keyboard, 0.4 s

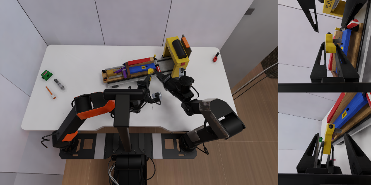R 108 724 478, -62 18 76, 33 94 5, 45. L 70 730 466, 41 -2 91, 21 97 -7, 15. Camera 896, 2 89 46, 100 -2 0

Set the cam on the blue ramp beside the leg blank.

R> d2 w6 i4 q5 l10 z52 L> a16 f7 w36 i1 q5 j6 x15
